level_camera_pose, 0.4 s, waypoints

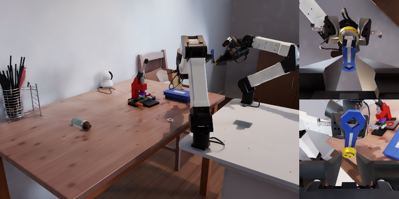R 353 257 1334, -86 31 -40, -17 57 81, 29. L 323 231 1348, 91 -17 37, -18 63 76, 19. Camera 502, 0 33 94, 100 -1 0
R588564583414531460483557581029 L581558587591483537482563576019

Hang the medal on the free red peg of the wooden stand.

R588564583414530460482557580000 L581561585592484535482563576000
